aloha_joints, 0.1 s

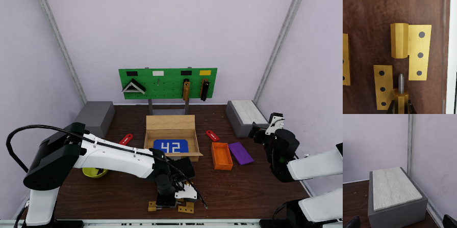R joints 8 78 12 62 23 3, 354 -419 170, 96 -26 -8, -27 -96 -2, 94. L joints -75 119 81 -43 3 22, 100 1 20, -1 -16 -99, -99 12 -1, 14. Camera -162 2 664, 77 0 -63, 0 -100 0
[-1.302, 2.070, 1.406, -0.750, 0.046, 0.380, 0.15, 0.144, 1.364, 0.205, 1.078, 0.407, 0.060, 1.00]

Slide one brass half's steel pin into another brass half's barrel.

[-1.306, 2.083, 1.428, -0.741, 0.044, 0.375, 0.00, 0.144, 1.364, 0.205, 1.078, 0.407, 0.060, 1.00]
